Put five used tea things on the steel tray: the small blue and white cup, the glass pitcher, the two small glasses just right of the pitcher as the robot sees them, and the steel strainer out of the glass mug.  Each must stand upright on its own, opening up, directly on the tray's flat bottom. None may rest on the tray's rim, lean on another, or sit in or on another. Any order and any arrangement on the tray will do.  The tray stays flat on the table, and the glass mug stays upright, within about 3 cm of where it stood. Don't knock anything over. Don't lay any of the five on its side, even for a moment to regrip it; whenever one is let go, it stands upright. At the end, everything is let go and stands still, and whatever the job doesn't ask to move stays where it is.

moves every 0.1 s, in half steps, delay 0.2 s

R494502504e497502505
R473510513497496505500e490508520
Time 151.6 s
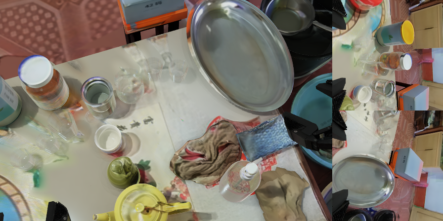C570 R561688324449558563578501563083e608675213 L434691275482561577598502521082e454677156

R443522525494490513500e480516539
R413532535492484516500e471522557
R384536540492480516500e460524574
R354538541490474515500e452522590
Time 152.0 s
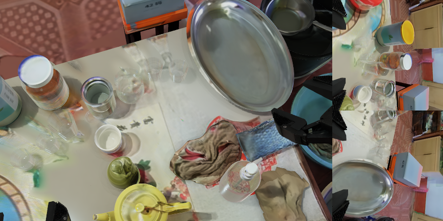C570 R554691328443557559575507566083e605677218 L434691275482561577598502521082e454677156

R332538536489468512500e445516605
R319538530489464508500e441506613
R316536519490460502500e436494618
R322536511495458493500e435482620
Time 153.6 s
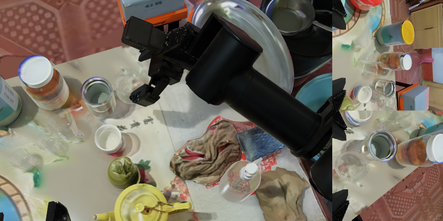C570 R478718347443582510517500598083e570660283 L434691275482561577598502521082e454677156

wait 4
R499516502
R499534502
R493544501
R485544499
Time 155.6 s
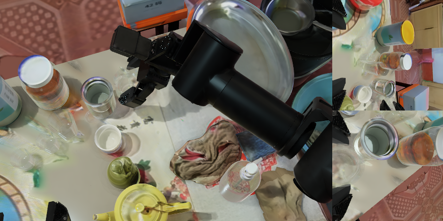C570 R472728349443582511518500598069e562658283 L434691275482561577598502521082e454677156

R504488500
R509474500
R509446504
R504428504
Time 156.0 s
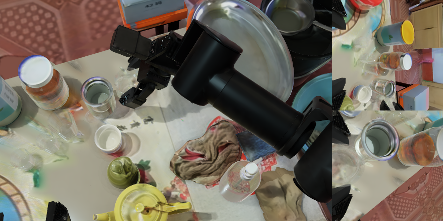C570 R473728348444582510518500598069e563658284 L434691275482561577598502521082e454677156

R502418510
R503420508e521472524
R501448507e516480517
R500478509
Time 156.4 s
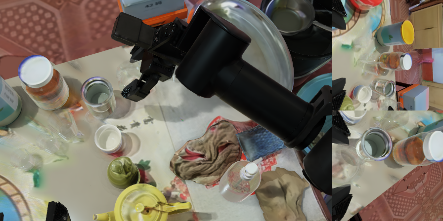C570 R475716348444583509518501598069e566656286 L434691275482561577598502521082e454677156

hold
hold
R497496501
R497496501
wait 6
R516500513502504501490
R530500524500508500490
R548502538500512500490
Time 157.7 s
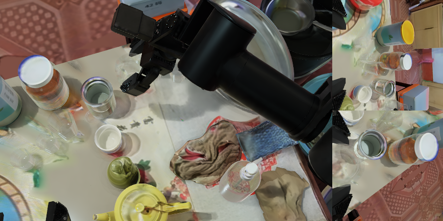C570 R475711350444582511518500598069e569653288 L434691275482561577598502521082e454677156

R554502543500514500490
R557502547500516500490
R555502546499516502490
R556502544499516502490
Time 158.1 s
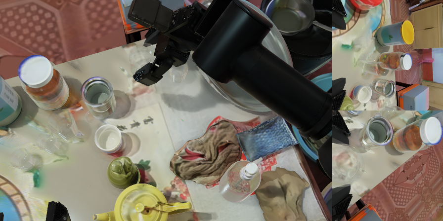C570 R485711358445582516527499596069e572653288 L434691275482561577598502521082e454677156

R560504546498516499490
R558504545498516499490
R557500547500516500490
R557498547500516500490
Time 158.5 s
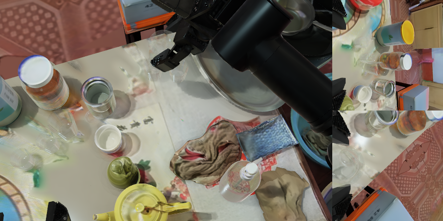C570 R496711366447582521537500593069e576652289 L434691275482561577598502521082e454677156

R557500547499514502490
R556502548499514502490
R557504547500516500490
R556508544500516500490
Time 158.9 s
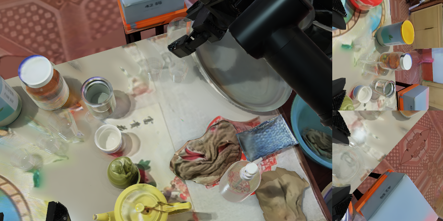C570 R505711374449582526545500589069e578651290 L434691275482561577598502521082e454677156

R555514546500516500490
R557522547500518500490
R554526543500516500490
R550532539499516502490
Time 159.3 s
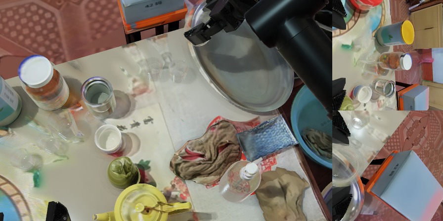C570 R517714385453582532555500583069e579649291 L434691275482561577598502521082e454677156

R548536538500516500490
R534538526500512500490
R521538515500506500490
R511538505
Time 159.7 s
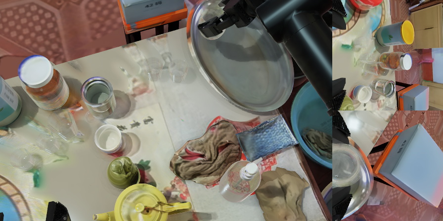C570 R525720391455582536562499578069e577648292 L434691275482561577598502521082e454677156

R508536502
R504522500
R504508500
hold
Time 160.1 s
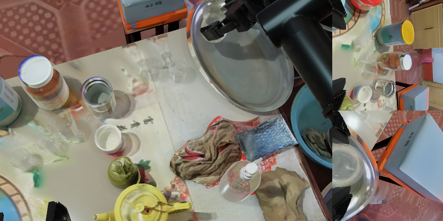C570 R527727392456582537564500577069e574648292 L434691275482561577598502521082e454677156

hold
R502500501500502500514
R502500501500502500514
R500500500499500502512
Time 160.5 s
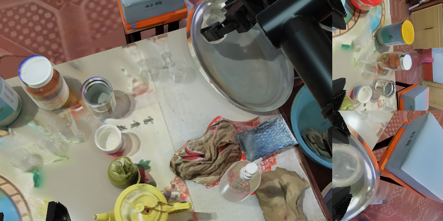C570 R527727392456582537564499577069e574648292 L434691275482561577598502521082e454677156

R503502499499500502507
hold
hold
hold
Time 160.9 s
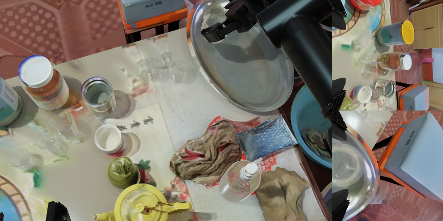C570 R527727393456582537564500577082e574648292 L434691275482561577598502521082e454677156

hold
R504488496
R509474491
R515452488
R517438484
R520432483501498498484
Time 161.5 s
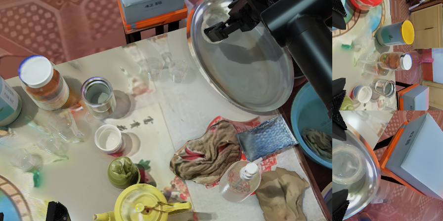C570 R529724391456582537564500577082e578649291 L434691275482561577598502521082e454677156

R518430482500498500484
R505458489502498501486
R501486498502500501492
R497502496
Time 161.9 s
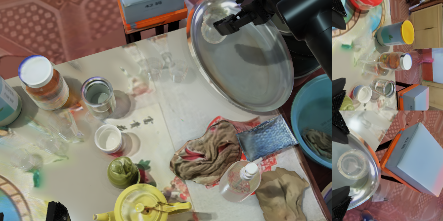C570 R533710388456582537564500577068e587649290 L434691275482561577598502521082e454677156

hold
hold
hold
R483502494501492498500e500500500
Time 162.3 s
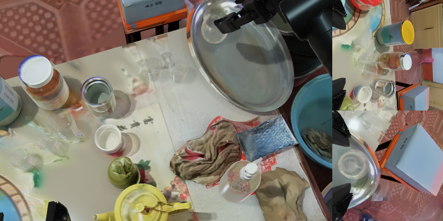C570 R533711387456582536564500577066e587649289 L434691275482561577598502521082e454677156

R446510470502472496500e497500501
R404524436503450495500e495498502
R388542401500436491500e495498502
R401556381496432487500e494498504
R429556384493440487500e495498502
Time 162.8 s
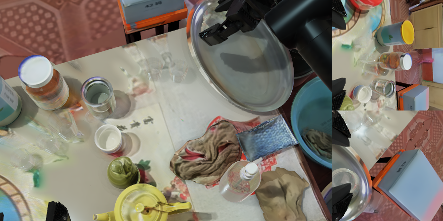C570 R520714378450583526543498590066e587649290 L434691275482561577598502521082e454677156

R464540419496462491500e499498502
R492520467498484495500e502498501
R503504495
R503500504
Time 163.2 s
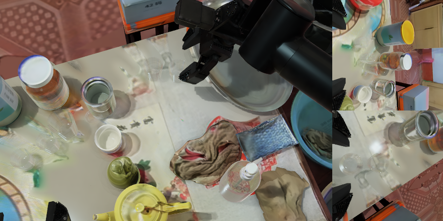C570 R506723358450586504509501600066e586649290 L434691275482561577598502521082e454677156

hold
hold
hold
hold
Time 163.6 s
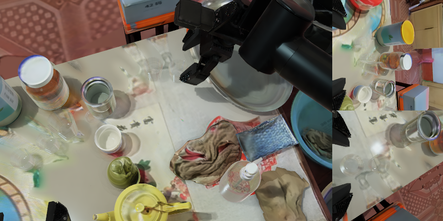C570 R507723359450587504509500600066e585649290 L434691275482561577598502521082e454677156

R493516501500500500508
R487530504500500500508
R483544503500500500507
R487548503
R493538501
R496530500
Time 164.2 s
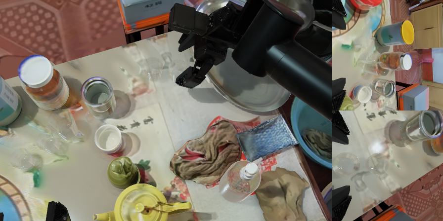C570 R503730360449586504508500600074e581650290 L434691275482561577598502521082e454677156

R499516502
R500506500
R504502502501502498460
R504502502501502498460
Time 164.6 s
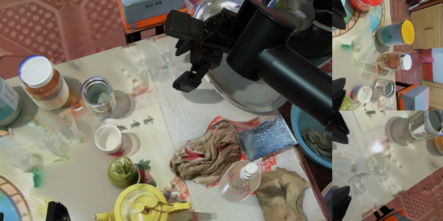C570 R502733359450586504508500600074e578651289 L434691275482561577598502521082e454677156

R502500501500500500465
R502500501500500500482
R502502501500500500486
R502502501500500500486
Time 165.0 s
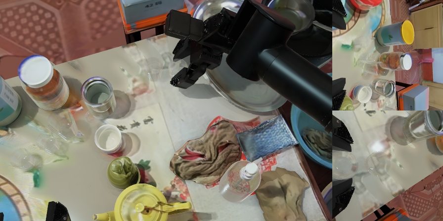C570 R502733360450587504509500600048e578651289 L434691275482561577598502521082e454677156

R503500499500500500486
R501488498
R500476500
R496452500
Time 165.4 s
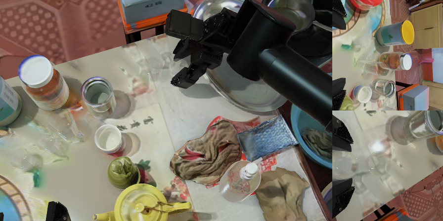C570 R503733360451587505509500600048e579651290 L434691275482561577598502521082e454677156

R495434502
R491420504
R490416502
R492420503
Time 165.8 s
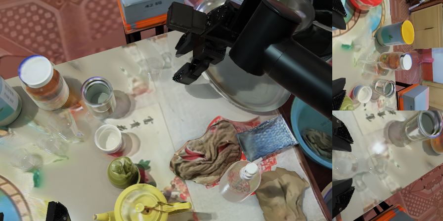C570 R504725359451587504509501600048e582649291 L434691275482561577598502521082e454677156

R494426504
R494456504
R494480504
R496496498
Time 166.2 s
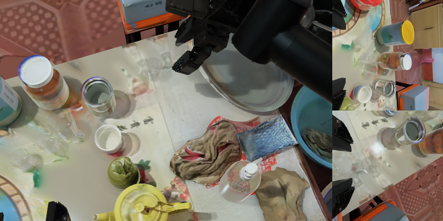C570 R503711359451587504509500600048e585645293 L434691275482561577598502521082e454677156

R496496498
R497496501
hold
hold
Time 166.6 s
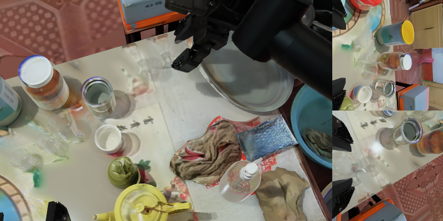C570 R503710360450587504509500600048e585644293 L434691275482561577598502521082e454677156

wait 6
R515500510500506500490
R529500519500512500490
R549504531501520498490
R554504534500522500490
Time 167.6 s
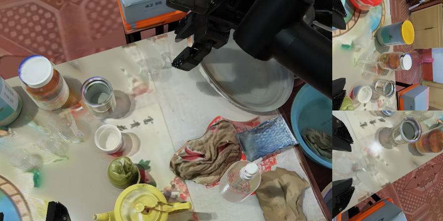C570 R505709362450586506513500599048e586644293 L434691275482561577598502521082e454677156

R556502535500522500490
R557504538500522500490
R557504538498522499490
R560504537498522499490
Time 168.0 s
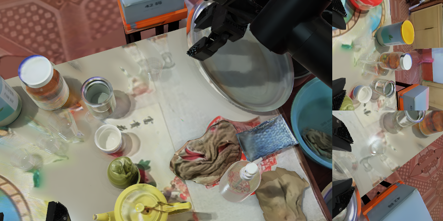C570 R514709368451586513526500597048e589644292 L434691275482561577598502521082e454677156

R558502536500522500490
R560502537500522500490
R560504537500522500490
R560504537501524498490
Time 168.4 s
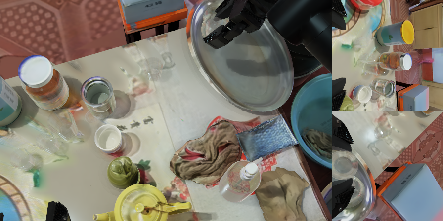C570 R525709376454586520540500592048e591644292 L434691275482561577598502521082e454677156

R558504536499524497490
R556504535498522499490
R555506537500524500490
R555510537500524500490
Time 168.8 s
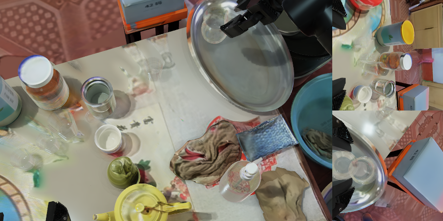C570 R538710384459587528556500583048e592643292 L434691275482561577598502521082e454677156

R541532525500516500490
R529550519500508500490
R515566505
R510572498
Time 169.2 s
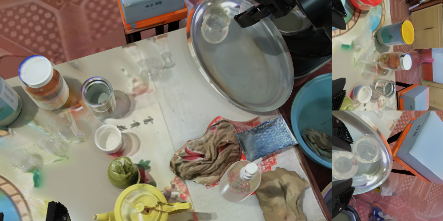C570 R546714390461586533565500576048e590643292 L434691275482561577598502521082e454677156

R507570495
R507566495
R508552497
R506542496
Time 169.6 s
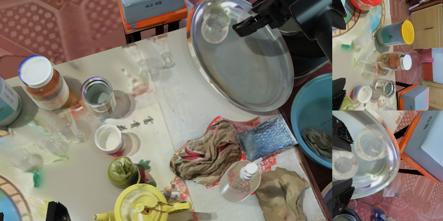C570 R547727391461586533565500576048e585646292 L434691275482561577598502521082e454677156

R504522500
R504508500
hold
hold
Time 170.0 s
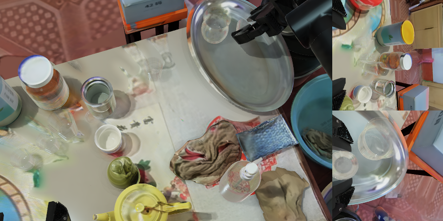C570 R547732390462586533565501576048e582646292 L434691275482561577598502521082e454677156

R503502499501500498520
R503502499501500498520
R503504499498500499517
R503504499498502499508
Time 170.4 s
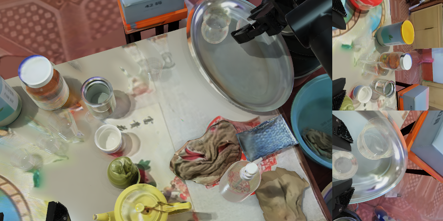C570 R547732390462586533565500576055e582646292 L434691275482561577598502521082e454677156

hold
hold
hold
hold
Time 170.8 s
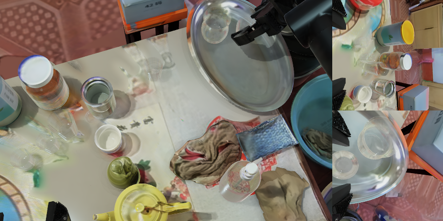C570 R547732390462587533566500575067e583646292 L434691275482561577598502521082e454677156

R504488497
R507476495
R511460492
R511450488
R513436487
